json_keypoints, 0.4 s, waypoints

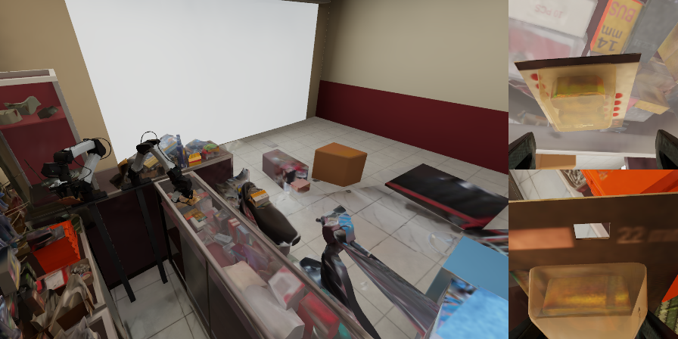R 139 -223 306, 50 -9 -86, -48 -86 -18, 58. L 282 406 119, -20 37 -91, -93 -36 6, 79. Camera 1678 -72 1142, -68 53 -50, 62 79 0
{"right": {"points": [79.6, -211.5, 410.0, 157.7, -189.3, 313.4, 120.4, -256.3, 299.4]}, "left": {"points": [306.3, 361.2, 228.1, 236.1, 387.8, 122.2, 328.3, 423.8, 116.5]}}

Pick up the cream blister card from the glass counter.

{"right": {"points": [32.2, -222.6, 385.5, 79.3, -286.4, 293.5, 44.1, -299.6, 292.3]}, "left": {"points": [306.8, 369.9, 221.5, 236.1, 400.5, 116.9, 327.6, 439.1, 113.6]}}
